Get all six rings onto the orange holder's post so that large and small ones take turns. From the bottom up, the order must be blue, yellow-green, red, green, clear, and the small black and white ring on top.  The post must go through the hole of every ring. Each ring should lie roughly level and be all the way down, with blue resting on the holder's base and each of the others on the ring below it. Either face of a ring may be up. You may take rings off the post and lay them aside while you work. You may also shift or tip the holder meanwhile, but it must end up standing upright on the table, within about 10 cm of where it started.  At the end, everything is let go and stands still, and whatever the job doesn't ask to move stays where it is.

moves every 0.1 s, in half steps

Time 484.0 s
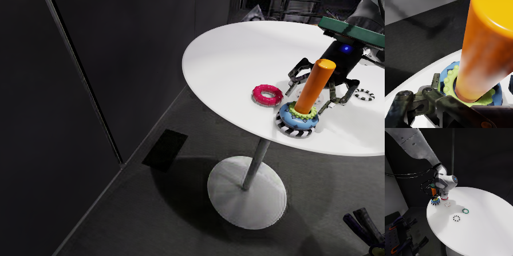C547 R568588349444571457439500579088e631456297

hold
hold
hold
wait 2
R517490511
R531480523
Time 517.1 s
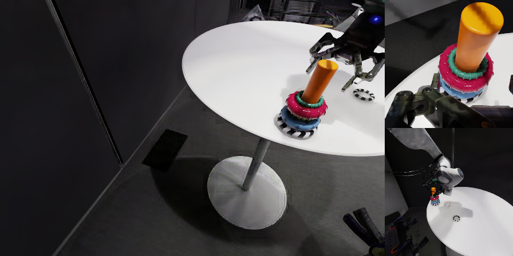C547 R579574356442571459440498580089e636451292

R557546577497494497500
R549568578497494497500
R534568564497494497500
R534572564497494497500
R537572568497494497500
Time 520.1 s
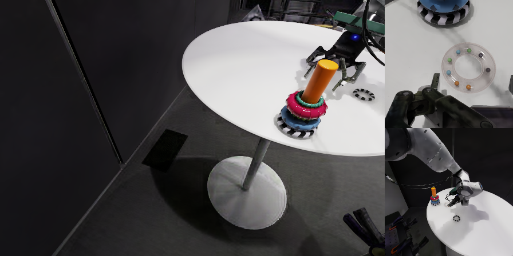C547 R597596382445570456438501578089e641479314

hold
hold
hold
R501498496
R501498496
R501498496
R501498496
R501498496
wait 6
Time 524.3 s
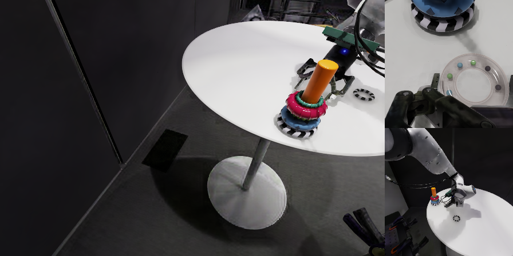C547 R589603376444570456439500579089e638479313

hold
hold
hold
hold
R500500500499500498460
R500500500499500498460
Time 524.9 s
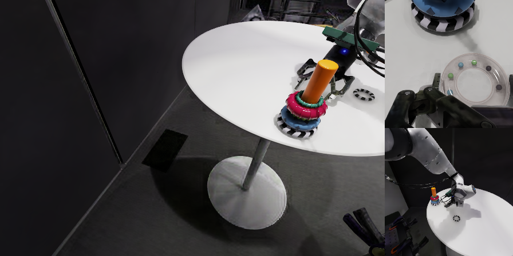C547 R589603376444571456438500579086e638479313

R500500500500500500460
R500502500500500500460
R500500500500500500460
R500500500500500500460
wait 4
R500480500
R500460500
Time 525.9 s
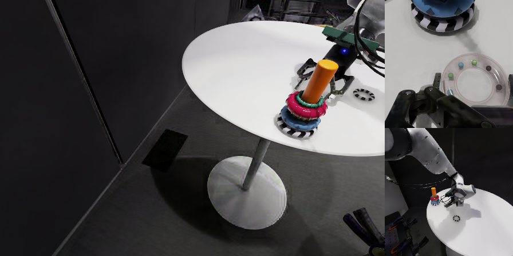C547 R589602376444571457438500579085e638478313

R498420494
R496386489
R491358476
R487344464
R484342455495500498490
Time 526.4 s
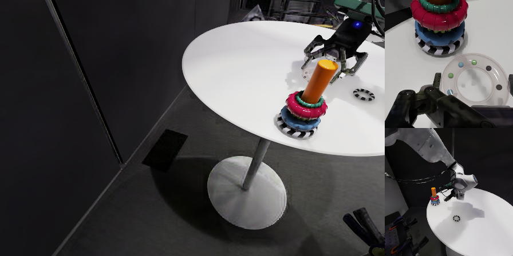C547 R587582377443571458438497579085e639466306

R481344447495500498490
R475354435495500498490
R469362426495500498490
R456380407493500498490
R445396394493500498490
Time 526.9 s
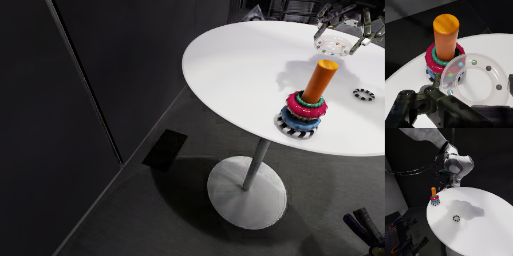C547 R581557367444571458438498578085e638450292

R445430394495502498490
R451458405
R462480424
R471492442
R476496457
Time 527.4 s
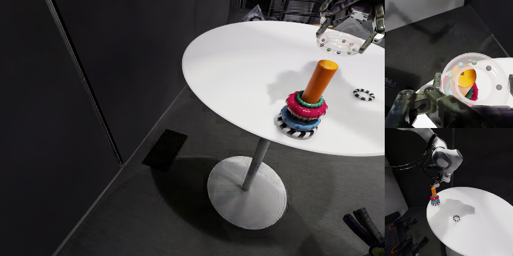C547 R573550351445571456437499578085e637442281

R481502471
R483506483
R485510488
R487510492
R487510494
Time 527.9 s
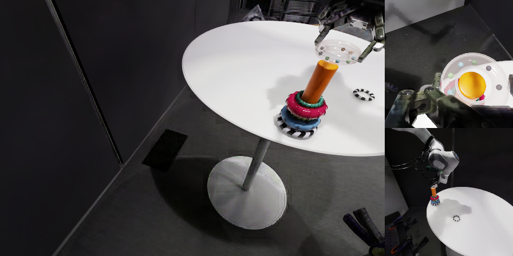C547 R571552347445571456438500578085e637441278

R485510495
R486508496
R487504500
R489500504
R489496506
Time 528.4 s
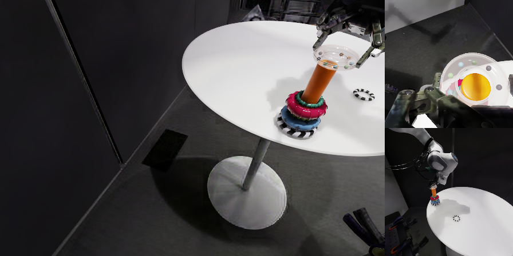C547 R570554346445571456438501579085e636441278

R489496506
R489496506
R489496506
R491496505
R495496504
R498496505
R499496504
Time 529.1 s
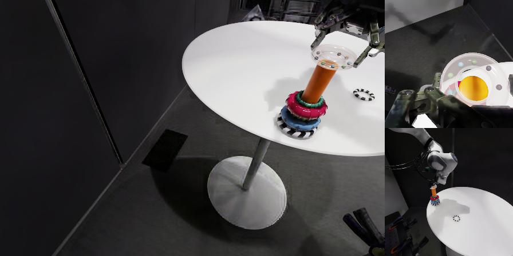C547 R569554346445571457438500579085e636441278

R499498504
R501498504
hold
hold
hold
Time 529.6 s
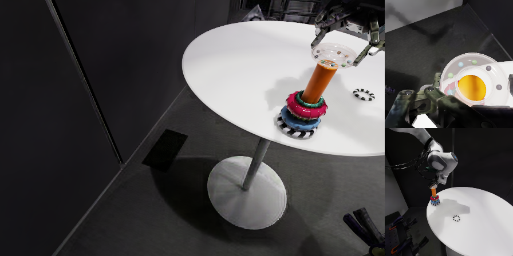C547 R569553347444571457439499579085e636441278

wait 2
R500510500
R503522501
R503534501
R501544504
R501564504
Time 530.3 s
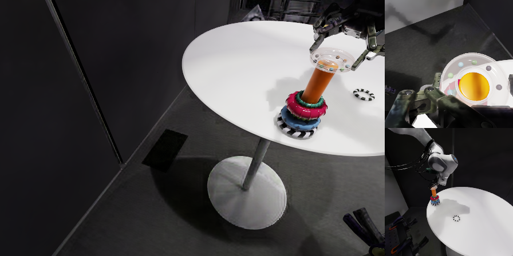C547 R570557346444571457439501579085e636442280

R499576504
R499566503
R499564503
R499556503
R499552503
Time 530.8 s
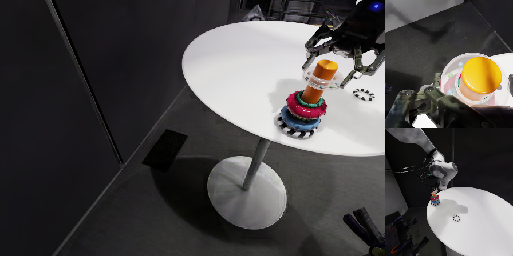C547 R570567347444571456440502580085e635445285

R499546503
R499540503
R499530503
R499526503
R499526503
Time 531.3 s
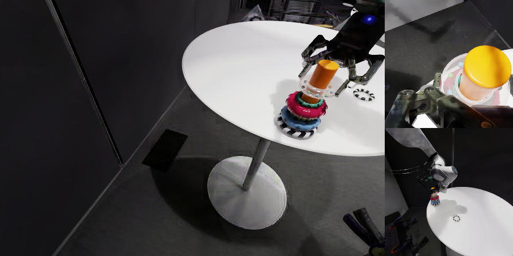C547 R570572346444571456440502580085e634447288

R499528503
R499530503
R499530503
R499524503503496501514
R498518505
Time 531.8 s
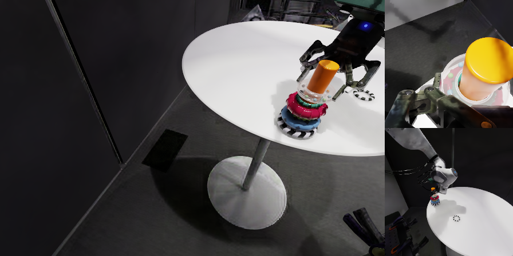C547 R570575346444571456440502580087e634449290

R498512505
R499510503
R499510503
R500510500
R501510502
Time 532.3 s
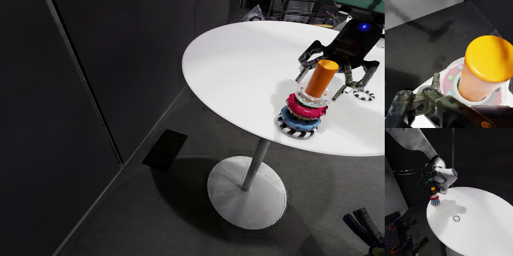C547 R570576347444570456439501579088e634449290

R501508502
R499506503
hold
hold
hold
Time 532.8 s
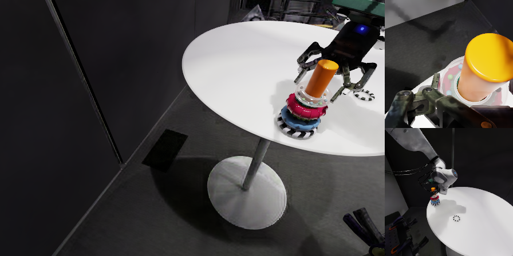C547 R569577347445571456438500579088e633450291

hold
hold
hold
hold
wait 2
R516490509
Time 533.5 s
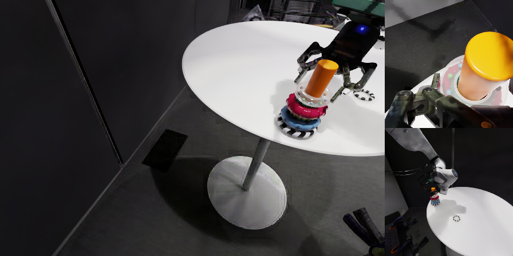C547 R569577347445571456438500579088e633450291

R531482521
R553476536
R570472543
R579472542496498501500
R586488538496500501500
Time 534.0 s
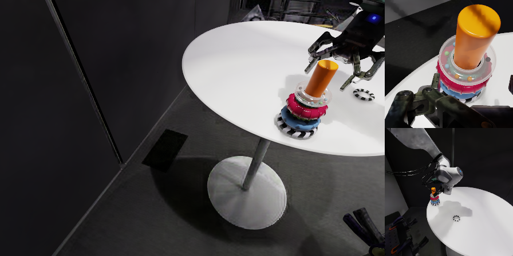C547 R579574356443572459440499580088e636450292

R589506534
R589520530496500499500
R564520518
R564522518494500500500
R567524521494500502500
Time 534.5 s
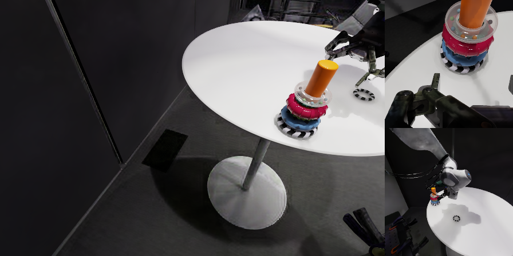C547 R593577362442572462444498583088e640452295

R579526525
R564520520494498502500
R567522521494500502500
R569524522
R579526525494500500500
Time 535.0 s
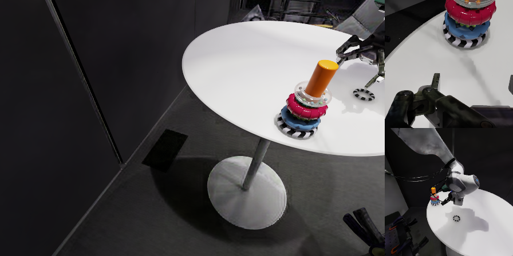C547 R605582368441572464446498584088e644457299

R562520518
R565520521494500502500
R570522524494500502500
R580526527496502501500
R564520518
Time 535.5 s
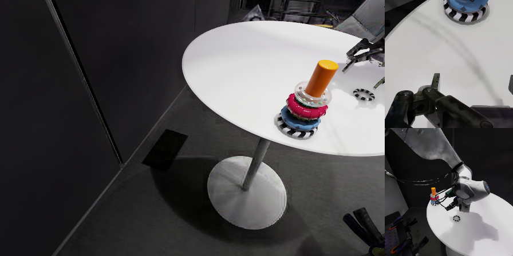C547 R616586373440572466449498586088e648461303

R566522519
R569524522494500502500
R580526527494500502500
R564520520494500502500
R559526517494500502500
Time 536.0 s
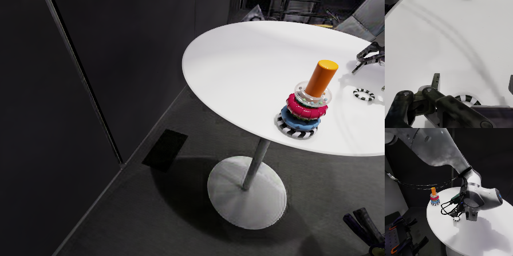C547 R630591379438572468453498588088e653468308

R552530515494498502500
R549532512494498502500
R544530510494498502500
R538522506494498502500
R523520500494496502500
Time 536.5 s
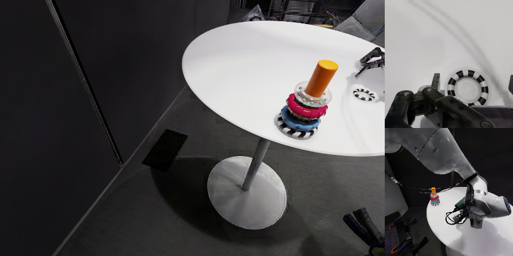C547 R637597382438572469455499589088e656474311

R513518495494496502500
R506518492494496502500
R504516488494496502500
R502516489496496501500
R500516489
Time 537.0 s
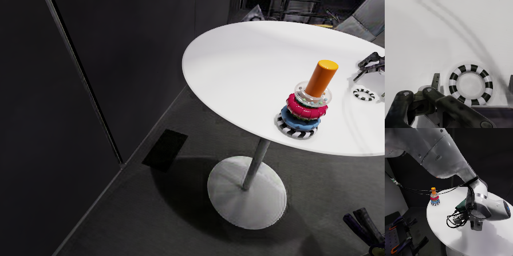C547 R637600382438572469454499589088e657477312

R501516491
R500512494
R501508496
R501504497
hold
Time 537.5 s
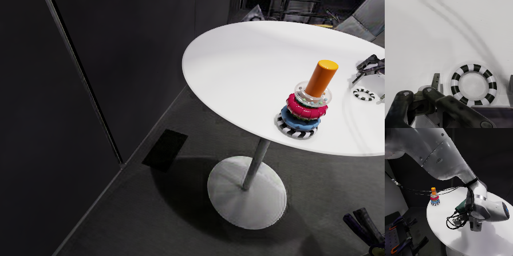C547 R637602381438571468454500589088e657478313

hold
R503502497
R504500499
hold
hold
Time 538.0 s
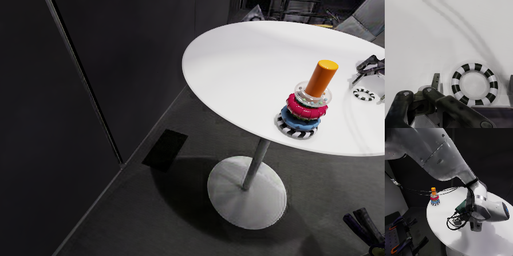C547 R638602381438571467453500588088e657478313

hold
hold
hold
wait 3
R499500498498500501460
R499500498498500501460
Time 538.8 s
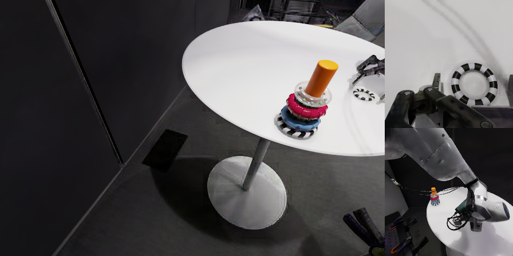C547 R638602381438571467453500588081e658478313

R499500498498500501460
R499498498498500501460
R500498500498500501460
R502498499500500500460
R502500499500500500460
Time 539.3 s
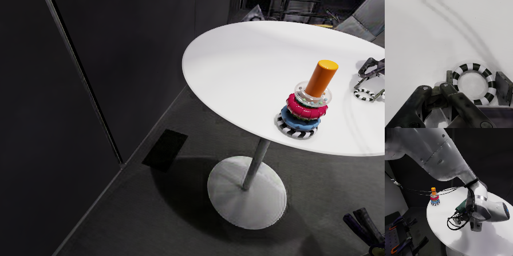C547 R637602381438571467453500588059e658478313

R502500499500500500460
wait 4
R500480500
R500460500
R482424491
R465394480500498500490
R435380461501496497490
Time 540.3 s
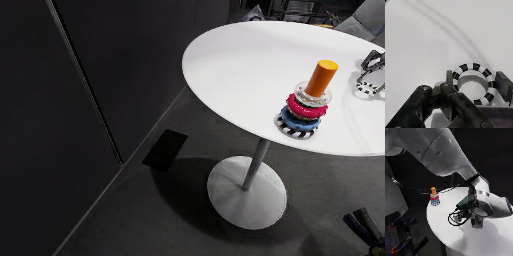C547 R635594382437570466452500588059e657474311

R410380443501494497490
R394386427501492496490
R388390419501492496490
R394396417501492496490
R399398419501494497490
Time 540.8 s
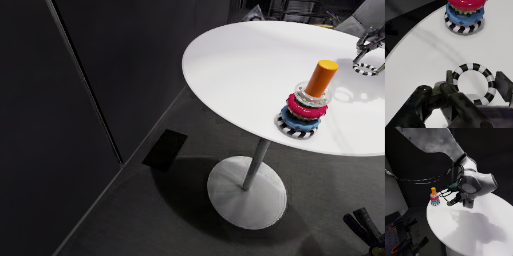C547 R616574374439569461447501585059e649459301

R401402418503494497490
R399406419503494497490
R406420425
R414432431504498499490
R420444437504498499490
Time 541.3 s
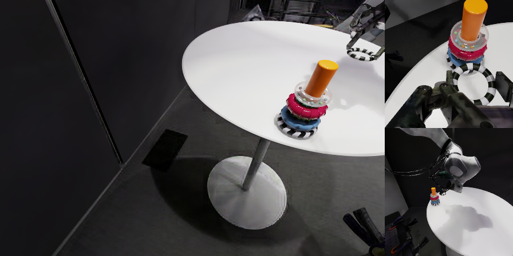C547 R597558363443570457442501581059e643448290

R448464455
R445472458
R437474459504502501490
R422472453
R436476463
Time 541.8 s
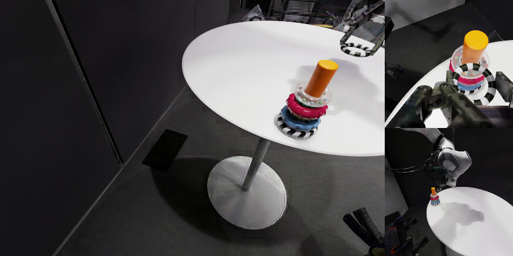C547 R588553357444570455439502579059e641444285

R434480464505504502490
R439484465505504502490
R439488466505504502490
R444490469505504502490
R449492471505504502490
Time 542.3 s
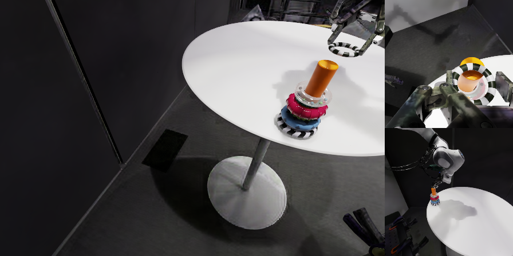C547 R576550351446570454436502577059e638442281

R465494479505506502490
R473502484505508502490
R478508487505508502490
R481510488505508502490
R478512487505506502490
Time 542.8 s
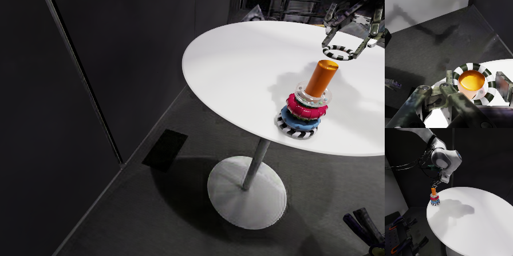C547 R573551349446571454436502577059e637442280

R476514487505506502490
R477514489503506503490
R480514490503506503490
R483510493503506503490
R484508497503506503490
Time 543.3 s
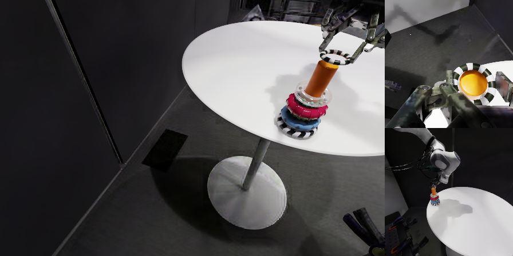C547 R572552347447571453436503577059e637442280

R485506499503506503490
R485506499503506503490
R485506499503506503490
R489506498503506503490
R494502496
R499500496
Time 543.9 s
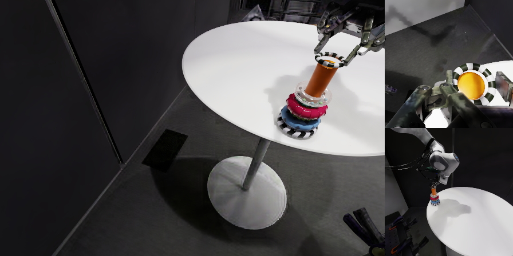C547 R570554348445570455439502579059e636442280

R501496497
R503494497
R503492497
R504494499
hold
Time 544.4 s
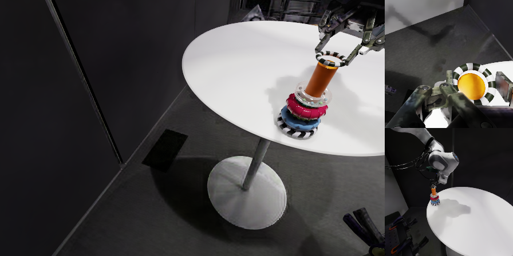C547 R570553347444571456439500579059e637441279

hold
hold
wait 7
R498512501
R498522501
R498540501
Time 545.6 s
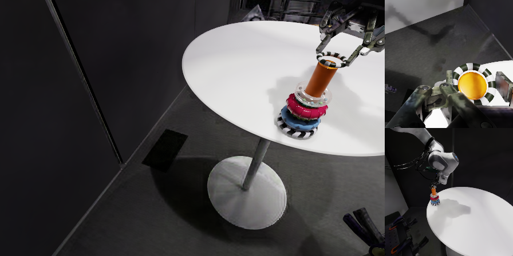C547 R570554347444571456439500579059e637441279

R496556501
R494562502
R494562500
R492554501
R492544501
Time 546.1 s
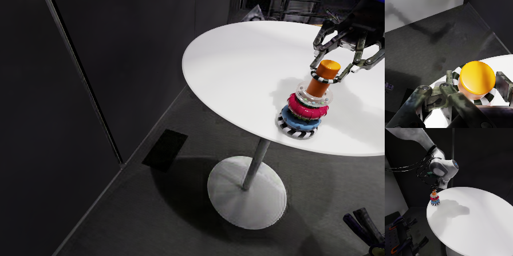C547 R571563347444570456439500579059e636444283

R490534501
R490524501
R490520501
R490520501
R490524501
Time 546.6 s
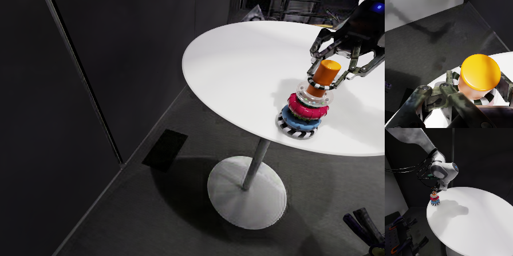C547 R571567347444570456439500579059e635445286

R490526501
R490522501
R490516501500498500530
R490512501500498500530
R491508503502498499530
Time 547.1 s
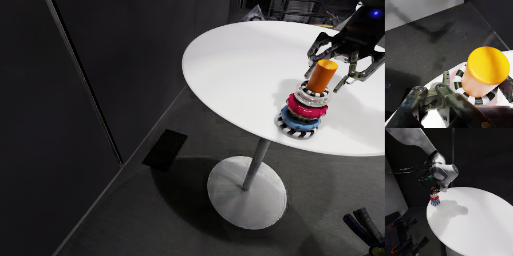C547 R571569347444570456439500579066e635446287

R491506503502500499522
R491506503500500500513
R490506501
R492504501
R495502504
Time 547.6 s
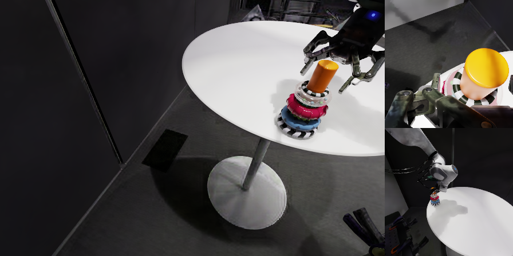C547 R570570347444571456438500579088e635447287

R498500505
R499498504
hold
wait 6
R511490507
R522482513
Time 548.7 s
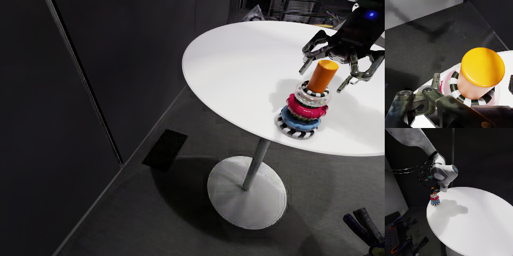C547 R570570348444571457439500579088e635447287

R542464530
R561448540
R574440546
R580436546
R566446532499494496500
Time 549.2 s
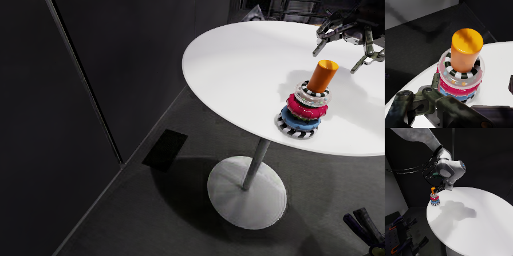C547 R578563356442570458440498580088e638447288

R552456520498494494500
R531472504498494494500
R520484495498494494500
R515492488498494494500
R514494486498496494500
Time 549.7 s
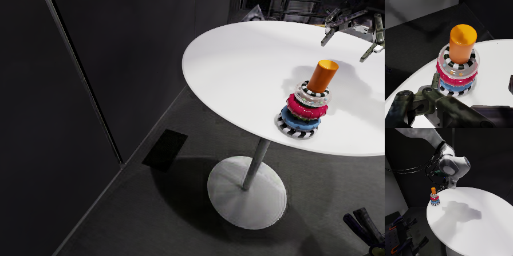C547 R583558360442569458440498580088e639447288

R515494488498496494500
R515494488498496494500
R511494490499496496500
R508492493
R505494496
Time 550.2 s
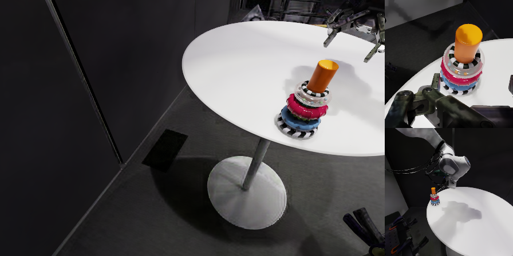C547 R584558359444570456438500579088e639447288

R504496499
hold
hold
hold
hold
